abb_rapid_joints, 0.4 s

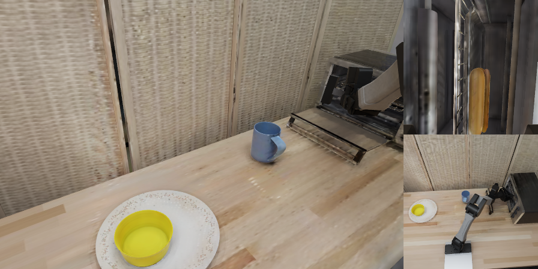R joints -40 132 85 33 35 -81, 370 -478 143, 25 -95 -20, 3 -20 98, 36. Camera -2 468 497, 71 -48 -52, -55 -84 2
MoveAbsJ [-39.6,131.9,85.2,32.8,34.7,-81.1], vmax, fine, tool0;
g_MoveTo 36.5;

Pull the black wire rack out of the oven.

MoveAbsJ [-40.7,134.7,87.6,30.9,34.3,-81.7], vmax, fine, tool0;
g_MoveTo 36.6;
